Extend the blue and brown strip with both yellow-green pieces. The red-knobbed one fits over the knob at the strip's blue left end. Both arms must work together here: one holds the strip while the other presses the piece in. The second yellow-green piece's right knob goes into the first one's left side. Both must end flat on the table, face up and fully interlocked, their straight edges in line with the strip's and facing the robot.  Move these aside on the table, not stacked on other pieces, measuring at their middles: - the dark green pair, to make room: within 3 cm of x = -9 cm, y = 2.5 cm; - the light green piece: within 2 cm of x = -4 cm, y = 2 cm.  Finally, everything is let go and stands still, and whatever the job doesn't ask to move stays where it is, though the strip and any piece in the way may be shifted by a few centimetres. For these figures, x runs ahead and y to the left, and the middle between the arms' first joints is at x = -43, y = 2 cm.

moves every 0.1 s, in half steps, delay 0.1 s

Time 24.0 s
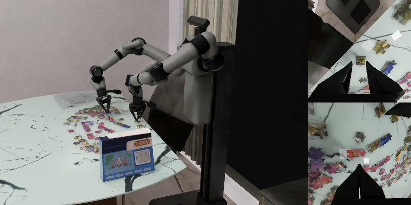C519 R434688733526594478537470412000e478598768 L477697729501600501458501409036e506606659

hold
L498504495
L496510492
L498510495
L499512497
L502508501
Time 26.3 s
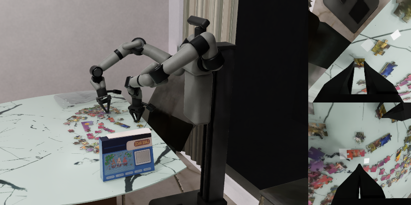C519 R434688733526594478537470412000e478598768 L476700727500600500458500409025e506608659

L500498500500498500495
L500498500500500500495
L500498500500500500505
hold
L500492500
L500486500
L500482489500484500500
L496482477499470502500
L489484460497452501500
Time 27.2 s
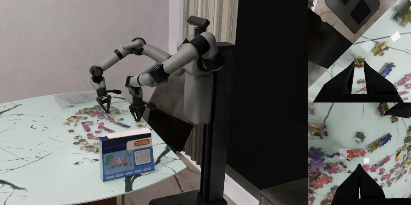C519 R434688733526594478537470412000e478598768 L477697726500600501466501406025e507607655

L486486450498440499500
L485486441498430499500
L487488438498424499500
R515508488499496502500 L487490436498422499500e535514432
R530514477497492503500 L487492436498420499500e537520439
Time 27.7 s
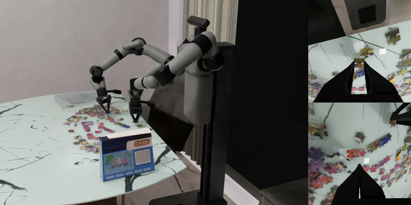C519 R434689733526594479538470412000e478598768 L472694713499600500526500404025e513606641

R550522461495488502500 L495500443501426498500
R554524456494486504500 L499504449499434496500
R549522458494486504500 L500504460499448496500
R539518468495490502500 L503506469501460498500
R521516482e497486490 L500504489501478498500
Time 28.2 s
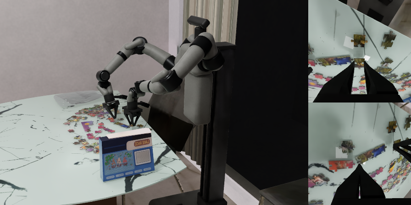C519 R446694723525594478548468418000e480598771 L470695701499600499572500430025e518609633

R508514495e493484485 L499506502501492498500
R503508499 L495504509
R499502491 L492504504
R501504496 L494502500
R501504496 L496500501
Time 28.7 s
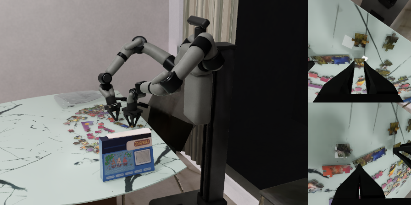C519 R447697723525594478548468418000e479597770 L470696702500600499574500432025e519611633

hold
hold
hold
hold
hold
hold
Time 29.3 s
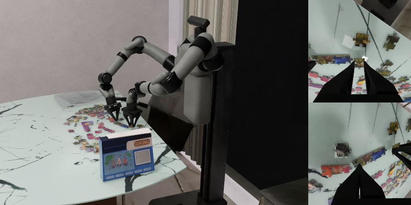C519 R447697722525594478549468419000e479597770 L469696702500600500574500433025e518611633

hold
R503504499
R504506499
R504510499
R502512501
R502512501
R502508501e496496492
R497504501e496494492
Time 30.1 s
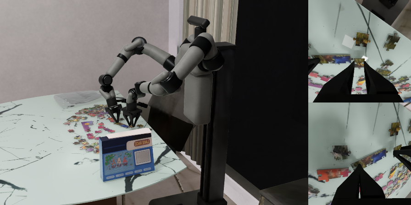C519 R448699721526594477549467419000e479598770 L469696702500600500574500433025e518611633

R499504504
R497502503
R499502504
R499502504
R499502504
R499502504
R499502504
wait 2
L496508505
R499502502 L490516509
L490514509
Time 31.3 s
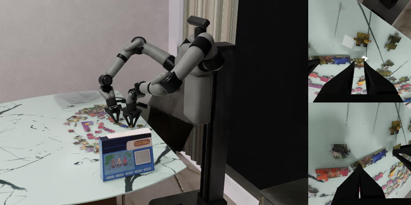C519 R448699722526594477549467419000e478597769 L469698702500600499575499434025e518612634

L493508508
L494502506
L494502504
L497502503
hold
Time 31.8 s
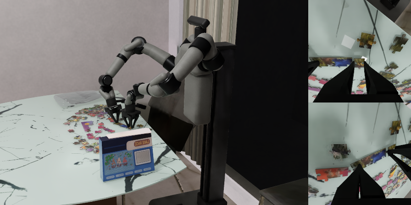C519 R448699722526594477549467419000e478597769 L468699703501600500576499434025e517613635

hold
hold
hold
hold
L503494499
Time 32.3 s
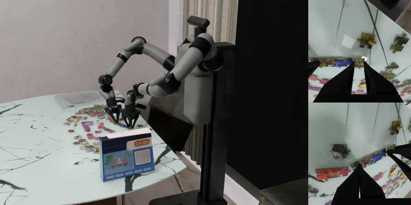C519 R448699722526594477549467419000e478597769 L468699703500600499575499434025e517613635

L505490498
L503494497
L502496501
L499500502
L498504506
L498504506
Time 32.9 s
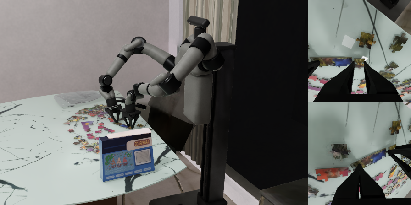C519 R448699722526594477549467419000e478597769 L468698704500600500575500433025e517613635

L497502503
hold
hold
hold
hold
L500500500500500500514
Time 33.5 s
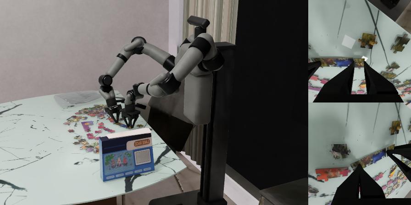C519 R448699722526594477549467419000e478597769 L467699704500600500575500433025e517613636

L500500500500500500508
hold
hold
hold
hold
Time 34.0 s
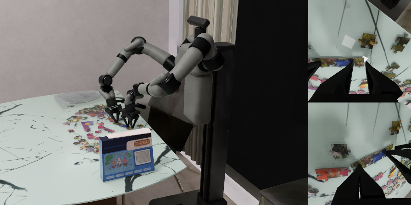C519 R448699722526594477549467419000e478597769 L467699704500600500575500434033e517613636

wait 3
L500494500
L500486500
L502486501500500500481
L506492502501500498481
L506502502501500498491
L506508500
L504512499
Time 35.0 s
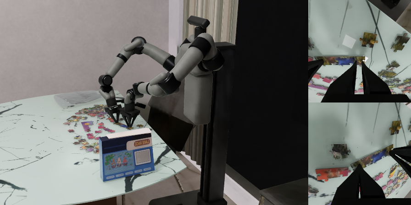C519 R448699722526594477549467419000e478597769 L467697704499600500575500433013e517613636

L506514502
L503512499
L502506501
L499504504
L495502507
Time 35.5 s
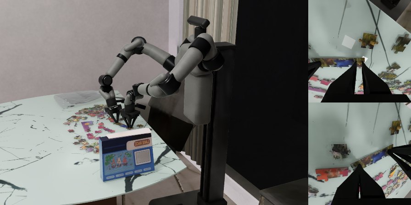C519 R448699722526594477549467419000e478597769 L467699704500600500575500434013e517614636

L495502507
L495504507
L498504506
L499504504
L501504503
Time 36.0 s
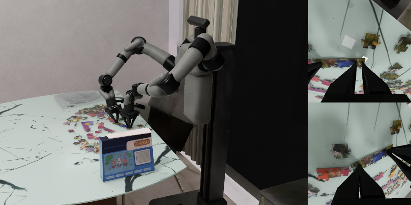C519 R447699722525594477549467419000e478597769 L466699705501600499575499433013e516614637

L501504503
L501504503
L501504503
L501504503
L501504503
L501504503
L501504503
L501504503
L501504503
L501504503
L501498503
L501490503
L531476515500508500530
L557464525500516500530
L574470531500522500527
L577484528498522499513
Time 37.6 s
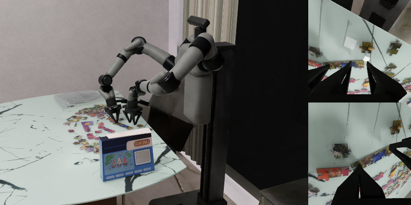C519 R447699722525594477549467419000e478597769 L474694711499600502567502426046e517612636

L544504508496510499506
L515512501
L500516494
L499516496
L503512499
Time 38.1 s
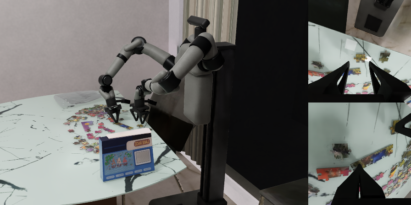C519 R447699722525594477549467419000e478597769 L480695712500600500563500422052e517611636

L504510499
L503506499
L503504499
L503504497
L503504499
hold
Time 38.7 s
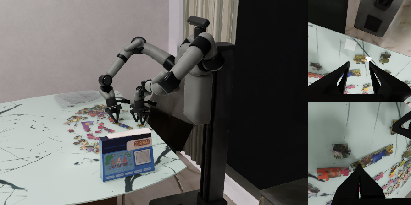C519 R447699722525594477549467419000e478597769 L480696712500600500563500422052e517612636

hold
hold
hold
L501506498
L505512498
L505514498
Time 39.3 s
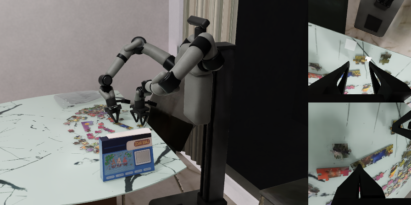C519 R447699722525594477549467419000e478597769 L480697712500600500563500423052e517612636

L503512499
L498508499
L499506502
L501504503
L501504503
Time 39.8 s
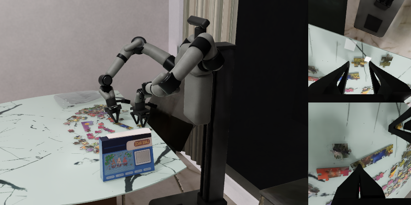C519 R447699722525594477549467419000e478597769 L480699712500600500564500423052e517613636

hold
hold
hold
hold
L500500500500500500482
L500500500500500500482
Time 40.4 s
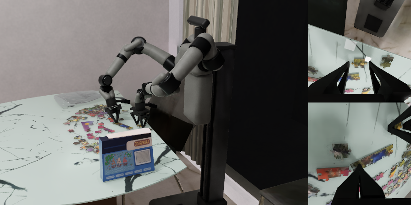C519 R447699722525594477549467419000e478597769 L481700712500600500564500423043e517613636

L500500500500500500491
L500500500500500500495
L500494500500500500495
L500486500500500500495
L489478472500490500505
L476472444501482498500
L466480424501474498500
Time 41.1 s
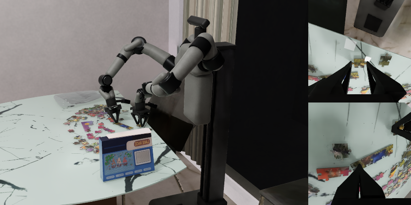C519 R447699722525594477549467419000e478597769 L479698707500600500567500426040e518612634

L467488422500474500500
L485498460501484498500
L492500493501494498500
L496500511
L497502509
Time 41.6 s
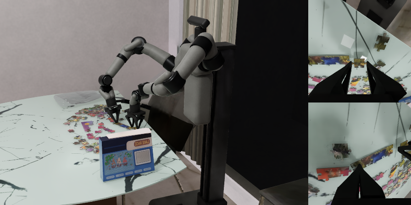C519 R447699722525594477549467419000e478597769 L474697698500600499575500433040e521610629

L497502503
hold
L497498501
L497496501
L497496501
hold
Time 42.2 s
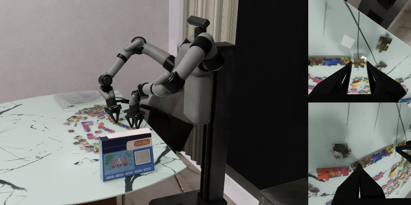C519 R447699722525594477549467419000e478597769 L473697698500600499575500434040e521610630

hold
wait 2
R501502498 L497502501
L497504503
R501504498 L494506504
R503504499 L496508505
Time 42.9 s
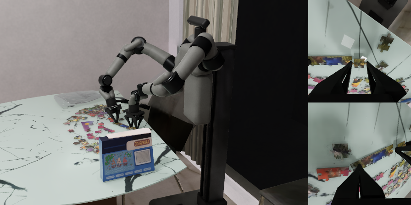C519 R447699722525594477549468419000e478597769 L473698699500600500575500434040e520611630

R505504498 L495506502
R503504497 L497504501
R503504499 L497502501
R503504497
R503504497
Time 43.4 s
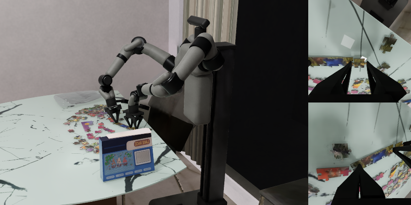C519 R447699722525594478549468419000e478597769 L472699700501600500576499435040e520611631

R503504497
R503504497
R505504498
R505504498
R503504499
hold
R503502499
R503504497
R501504498
R503504499
R505504498
R503504497
hold
R503504497
R505504498 L500500500500500500514
R503504497 L500500500500500500508
hold
R503504499
R505504498
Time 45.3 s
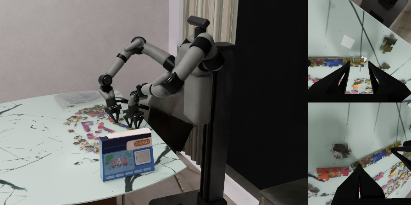C519 R447699722525594478549468419000e478597768 L472699700501600500576499435048e520612631

R503504497
hold
R503504497
R505504498
R503504497 L500494500
L500486500
R503504499 L502488501500500500466
R503504497 L504492499500500500466
R503504497 L506500500500500500480
R505504498 L504508499
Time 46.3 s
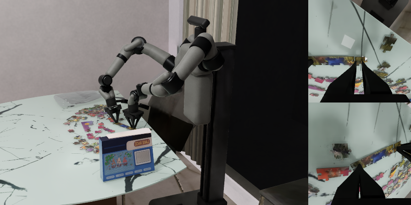C519 R447699722525594478549468419000e478597768 L472697700500600500576500434011e520611631

R505504498 L504512499
R503504499 L503512499
L500510500
L499508502
R503504499 L498504506
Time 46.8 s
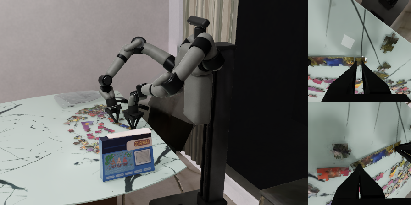C519 R447699722525594478549468419000e478597768 L472699700500600500576500435012e520612632

R503502499 L495504507
L495504507
L495504507
L499504504
L502504501
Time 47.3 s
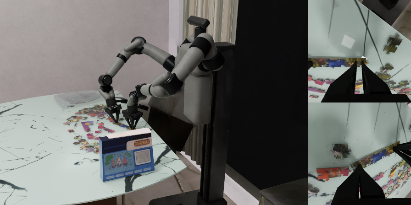C519 R447699722525594478549468419000e478597768 L471699701500600500576500434012e519613632

L502504501
L502504501
L502504501
L502504501
hold
L502504501
L502504501
L502504501
hold
L502504501
L502504501
L505502498
L506502494
L509502493
L510502489
L506502489
L505502493
L503500497
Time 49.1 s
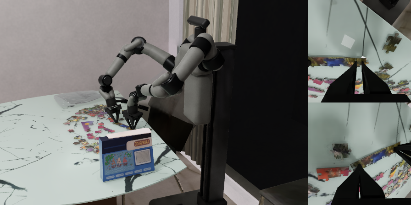C519 R447699722525594478549468419000e478597768 L471699700500600500576500435013e520612632

L503502497
L503502497
L503502497
L503502497
L503502497
L503502497
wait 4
L501502504
L501502509
L502502513
L502502518
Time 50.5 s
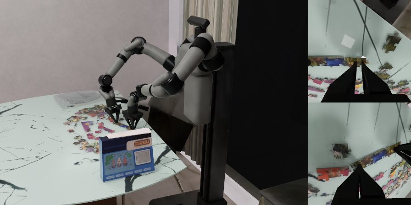C519 R447699722525594478549468419000e478597768 L471699700499600500575501434013e520612632

L502502513
L500502506
L498500506
L500502506
L498502506
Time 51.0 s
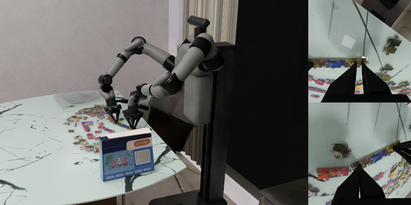C519 R447699722525594478549468419000e478597768 L471699701499600500575500434013e519613632

L498500506
L498500506
L498500506
L499500504
L501502504
L500502506
L501502504
L501502504
R496492499 L499502504
R492480497 L498502506
R489462502 L498502506
R483446506 L496502505
R476432506497500503515 L494504504
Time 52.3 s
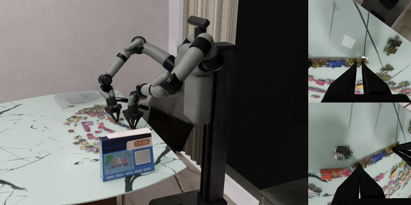C519 R447697724527594480548469418000e479595769 L471699702499600500575501434013e519613633

R478430507495500502515 L494504504
R486438508495500502528 L495502502
R489444507495500502517 L496502501
R491454501496498501519 L496502501
R491462497496500501512 L496502499
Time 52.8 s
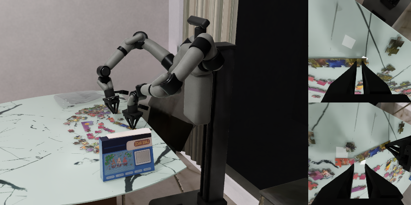C519 R445686728526594480549469418033e480590773 L470699703499600500575501434013e519613633

R493474491496500501506e507500511 L496500499
R495480492e507502511
R493482489 L496494499
R493484491 L496486499
R493484491 L497468501500498500509
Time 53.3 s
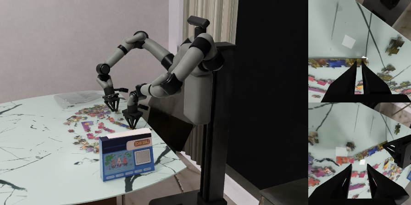C519 R445684728526594479549468419039e481590774 L470699702499600500575501434013e519612633

R493484491 L496456499500498500509
R494488494 L496440501500500500512
R496492494 L493432502500498500508
R498494495 L491438501502498501509
R499494497 L493448502502498501506
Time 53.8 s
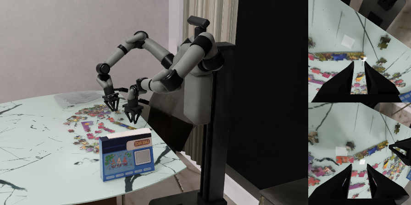C519 R445684728526594479549468419039e481590774 L471688702500600500575500434030e519607631

R499496497 L496464501500500500505
L495472502
L497482503
L497488503
L496490505
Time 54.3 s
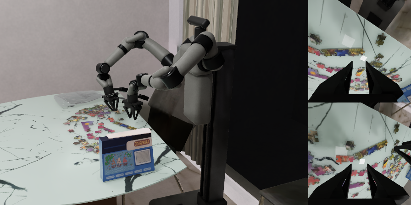C519 R444683727526594478549468419039e481590774 L471685702500600499575499434034e519605630

L496490505
L496490505
L497490503
L497492503
L499494504
L501496503
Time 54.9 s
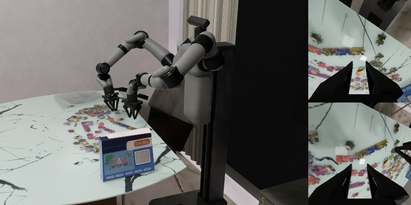C519 R444683727526594478549468419039e481590774 L471684702500600499575499434034e519604630

hold
hold
hold
hold
hold
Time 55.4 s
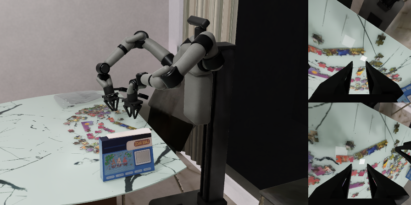C519 R444683727526594478549468419039e481590774 L471683702500600500575500434034e519604630

hold
hold
hold
hold
hold
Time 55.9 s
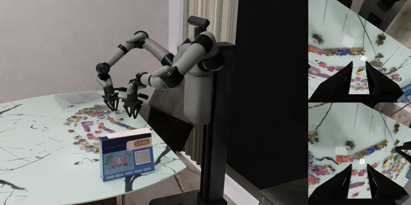C519 R444683727526594478549468419039e481590774 L471683702500600500575500434034e519604630

hold
hold
hold
hold
hold
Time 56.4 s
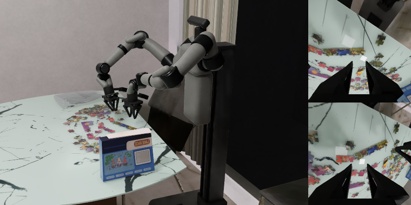C519 R444683727526594478549468419039e481590774 L471683702500600500575500434034e519604630

done
